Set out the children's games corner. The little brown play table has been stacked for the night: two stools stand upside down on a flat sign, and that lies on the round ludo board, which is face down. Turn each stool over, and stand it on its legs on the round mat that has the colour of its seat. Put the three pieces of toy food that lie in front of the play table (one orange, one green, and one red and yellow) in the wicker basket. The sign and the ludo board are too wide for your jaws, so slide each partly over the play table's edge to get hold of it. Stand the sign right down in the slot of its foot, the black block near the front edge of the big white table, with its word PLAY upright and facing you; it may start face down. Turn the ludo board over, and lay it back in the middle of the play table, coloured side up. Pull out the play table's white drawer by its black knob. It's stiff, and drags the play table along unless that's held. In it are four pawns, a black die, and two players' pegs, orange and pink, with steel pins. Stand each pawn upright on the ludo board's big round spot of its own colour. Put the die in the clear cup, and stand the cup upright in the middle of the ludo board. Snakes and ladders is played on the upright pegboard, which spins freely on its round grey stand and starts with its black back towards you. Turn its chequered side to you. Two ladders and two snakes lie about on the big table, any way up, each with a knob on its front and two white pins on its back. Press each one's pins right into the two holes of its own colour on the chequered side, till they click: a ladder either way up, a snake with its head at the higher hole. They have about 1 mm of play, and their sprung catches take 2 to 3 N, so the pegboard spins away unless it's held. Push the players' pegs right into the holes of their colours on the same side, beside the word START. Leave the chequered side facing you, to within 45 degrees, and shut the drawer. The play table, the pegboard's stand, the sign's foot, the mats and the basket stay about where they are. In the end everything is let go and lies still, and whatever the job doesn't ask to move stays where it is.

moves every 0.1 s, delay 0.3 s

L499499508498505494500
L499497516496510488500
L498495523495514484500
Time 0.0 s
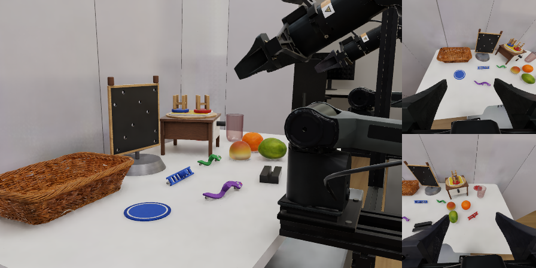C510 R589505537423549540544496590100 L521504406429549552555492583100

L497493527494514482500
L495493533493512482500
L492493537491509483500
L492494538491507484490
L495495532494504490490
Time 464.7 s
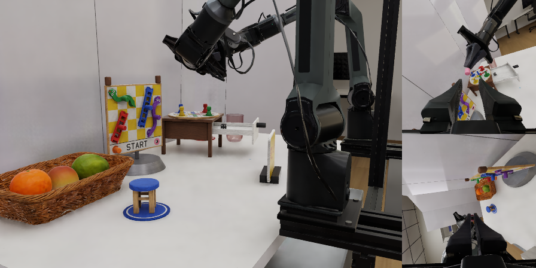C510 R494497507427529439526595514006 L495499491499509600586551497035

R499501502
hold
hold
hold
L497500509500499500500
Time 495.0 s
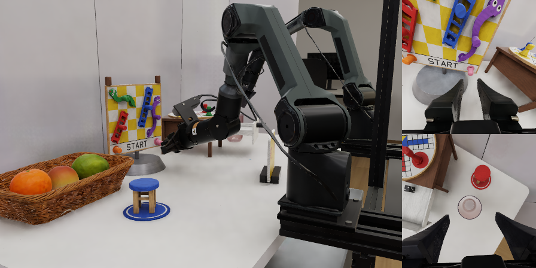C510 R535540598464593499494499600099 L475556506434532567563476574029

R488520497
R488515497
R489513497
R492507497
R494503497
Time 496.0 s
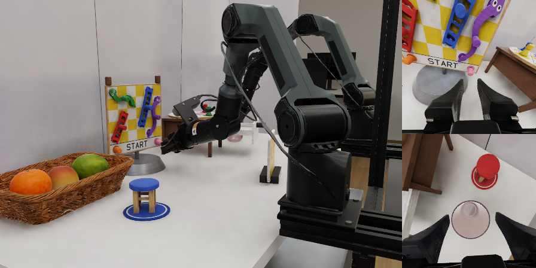C510 R532555597465594500495498600099 L475556506434532567563476574029

R497498498500500500492
R498498499500500500492
R499498500500500500492
R500498501500500500492
R501499501500500500492
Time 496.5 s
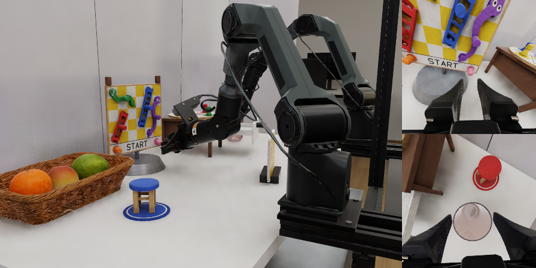C510 R531555596465594499494499600088 L475556506434532567563476574029

R501499501500500500492
R501500501500500500492
R501500501500501500492
R501500500500500500492
R501500500500500500492
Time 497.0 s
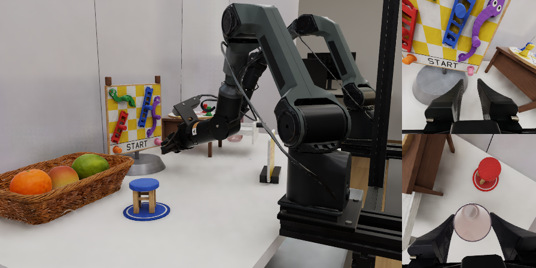C510 R530554597464593499494499600073 L475556506434532567563476574029

R501500500500500500495
R500500500500500500495
R501488499500500500506
R501475499
R500464499
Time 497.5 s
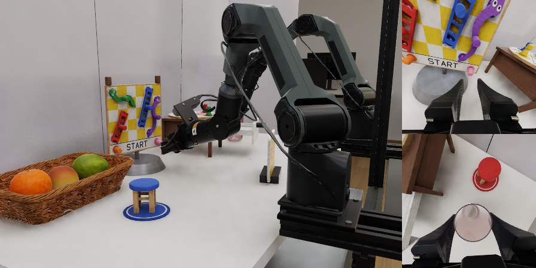C510 R530554597464593499494499600068 L475556506434532567563476574029

R500456501
R501468502
R502482502
R501492502
R500495503
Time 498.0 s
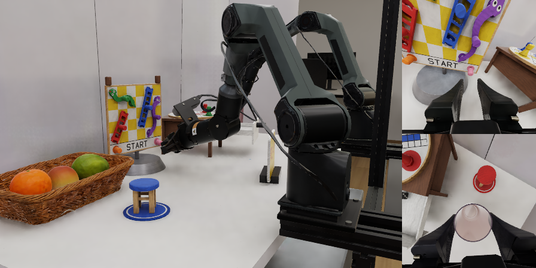C510 R530545596464593498494500600068 L475556506434532567563476574029

R500495503
R500496502
R500496501
R500497501
hold
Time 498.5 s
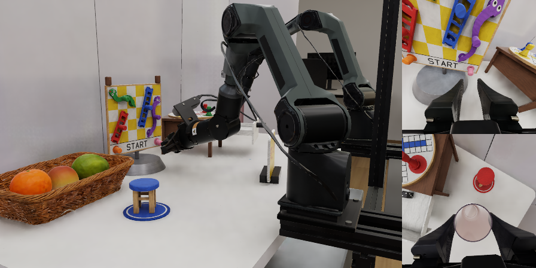C510 R530543596465593498494500600068 L475556506434532567563476574029

hold
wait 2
R502492488501496501500 L504496502499504502500
R505485475503491503500 L509492504499509505500
R507481464504487503500 L512489505499512507500
R504487471504489503500 L510491505499510507500
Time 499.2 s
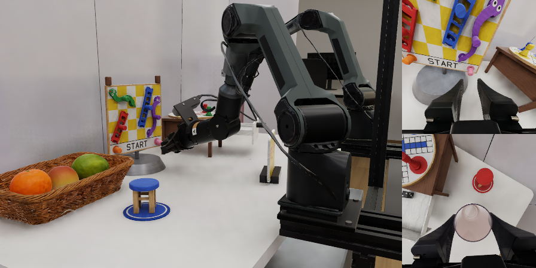C510 R531542596464593499494499600068 L475556506434532567563476574029

R502487470504489504500 L510490505500510507500
R502486467504489505500 L510489504500511508500
R502482461504487505500 L512487504499513509500
R500487471503490504500 L508490503499509507500
R500488470503489504500 L508490504499510507540
